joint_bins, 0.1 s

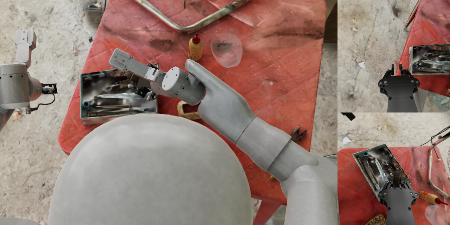R joints 55 10 -71 -72 23 44 18, 521 131 94, 42 53 -73, 90 -32 28, 25. L joints -18 57 20 -109 -124 51 76, 439 365 122, 41 10 -91, 24 -97 0, 19. Camera -18 -25 1108, 41 5 -91, 13 -99 0

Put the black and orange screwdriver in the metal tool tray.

129 120 126 134 126 126 126 0 128 128 128 128 128 128 128 68
